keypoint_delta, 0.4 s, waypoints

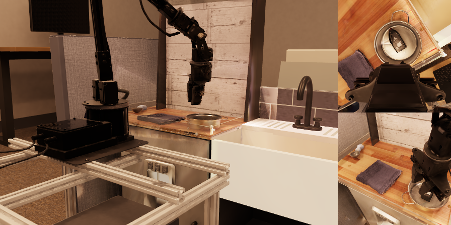R 67 126 879, -2 98 19, 26 19 -95, 19. Camera 203, 0 18 98, 100 0 0

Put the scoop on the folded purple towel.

R420500623476503484519500492
